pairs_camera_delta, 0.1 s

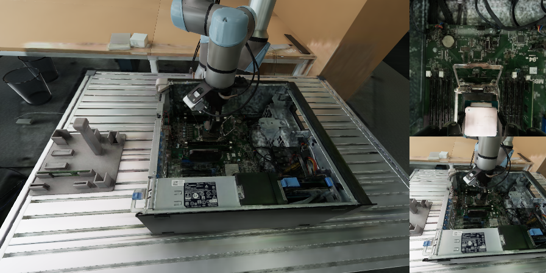R 23 -39 604, -9 62 78, 7 78 -62, 45. Camera 511, 8 -63 -77

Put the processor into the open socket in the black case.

position x=+0 y=+2 z=+3 rotation rx=-0.1 ry=+0.0 rz=+0.0 grip=-40
